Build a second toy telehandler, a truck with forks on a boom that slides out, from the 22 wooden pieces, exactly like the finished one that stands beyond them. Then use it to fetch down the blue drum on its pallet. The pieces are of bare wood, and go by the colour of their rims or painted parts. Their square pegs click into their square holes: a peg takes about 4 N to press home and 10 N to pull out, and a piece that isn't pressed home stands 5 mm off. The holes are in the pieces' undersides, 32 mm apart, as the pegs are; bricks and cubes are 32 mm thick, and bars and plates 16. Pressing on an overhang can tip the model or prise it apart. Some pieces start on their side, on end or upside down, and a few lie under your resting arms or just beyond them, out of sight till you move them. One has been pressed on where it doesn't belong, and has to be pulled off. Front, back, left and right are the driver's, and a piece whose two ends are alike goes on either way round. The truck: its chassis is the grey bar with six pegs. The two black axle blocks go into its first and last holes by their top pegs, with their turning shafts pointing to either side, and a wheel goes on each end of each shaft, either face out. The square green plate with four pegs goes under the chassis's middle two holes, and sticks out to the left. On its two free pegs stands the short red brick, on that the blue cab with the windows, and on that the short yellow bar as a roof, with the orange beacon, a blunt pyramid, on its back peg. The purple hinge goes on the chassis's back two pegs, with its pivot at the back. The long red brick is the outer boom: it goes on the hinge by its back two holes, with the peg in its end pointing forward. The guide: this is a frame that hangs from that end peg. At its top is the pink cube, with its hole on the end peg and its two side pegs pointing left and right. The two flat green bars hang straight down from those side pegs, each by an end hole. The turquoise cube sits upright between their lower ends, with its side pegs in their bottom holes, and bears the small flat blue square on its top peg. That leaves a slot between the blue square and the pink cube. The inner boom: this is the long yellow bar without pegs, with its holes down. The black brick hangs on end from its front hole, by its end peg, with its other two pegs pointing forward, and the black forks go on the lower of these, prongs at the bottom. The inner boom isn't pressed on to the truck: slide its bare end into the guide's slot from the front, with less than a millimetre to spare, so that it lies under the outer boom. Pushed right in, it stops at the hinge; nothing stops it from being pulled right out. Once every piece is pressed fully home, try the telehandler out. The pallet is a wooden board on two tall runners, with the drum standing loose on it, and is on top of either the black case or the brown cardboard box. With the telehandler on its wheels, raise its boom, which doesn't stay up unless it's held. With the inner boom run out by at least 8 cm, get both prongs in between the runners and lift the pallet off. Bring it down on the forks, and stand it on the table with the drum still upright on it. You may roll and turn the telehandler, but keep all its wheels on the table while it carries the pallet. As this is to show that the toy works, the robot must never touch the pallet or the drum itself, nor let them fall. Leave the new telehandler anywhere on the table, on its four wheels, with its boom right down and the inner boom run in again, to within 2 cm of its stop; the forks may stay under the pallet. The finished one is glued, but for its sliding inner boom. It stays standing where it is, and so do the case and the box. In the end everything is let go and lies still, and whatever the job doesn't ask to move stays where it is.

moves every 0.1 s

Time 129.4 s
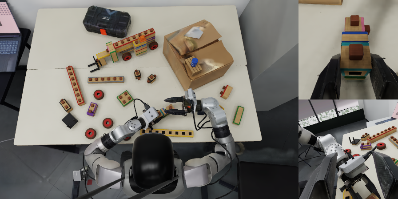C571 R508709317400500500499527596045e568717272 L506751319573550547554501416031e435729271

L500505499
L500504499
L500505499
L500507499
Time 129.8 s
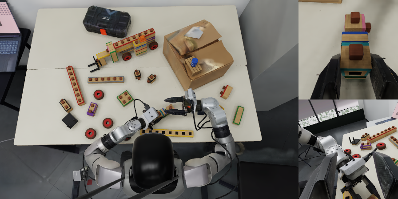C571 R508709317400500500499527596045e568717272 L506752319573550547554501416031e435729271

L501505499
L500504499
L499504498
L499504498
L499504498
L499504498
L499504498
L499504498
